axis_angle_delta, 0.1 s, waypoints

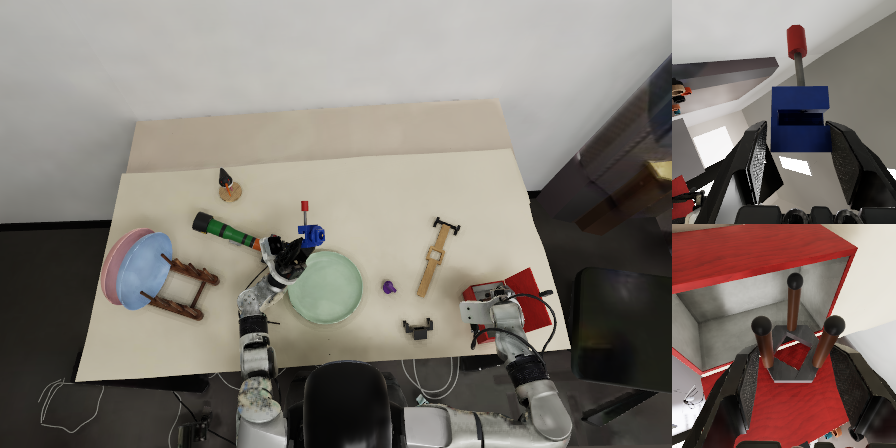R 256 -384 100, 43 -37 -82, 90 14 41, 49. L 367 67 227, 42 -57 71, -37 61 70, 41. Camera 29 24 1023, 43 -3 -90, -3 -100 1

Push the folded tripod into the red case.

right position: 0.0 0.1 -2.3; rotation: 0.99 -0.05 0.13 0.3; gripper: 0.6
left position: 0.0 0.0 0.0; rotation: -0.52 0.82 0.26 0.3; gripper: 0.0
